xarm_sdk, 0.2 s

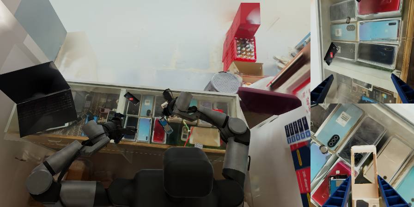R 485 -3 64, 32 20 -93, 55 -84 0, 46. L 356 267 138, 46 -26 -85, -87 2 -49, 101. Camera 0 56 1172, 43 3 -90, 2 -100 -2
right.set_servo_cartesian([484.9, -3.3, 64.3, 179.8, -22.2, 33.4])
right.set_gripper_position(387)
left.set_servo_cartesian([355.6, 266.9, 138.1, -150.1, -12.6, -98.8])
left.set_gripper_position(848)

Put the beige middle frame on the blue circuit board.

right.set_servo_cartesian([443.8, -32.7, 63.6, 179.8, -22.0, 33.7])
right.set_gripper_position(286)
left.set_servo_cartesian([355.6, 266.8, 138.0, -150.1, -12.6, -98.8])
left.set_gripper_position(850)
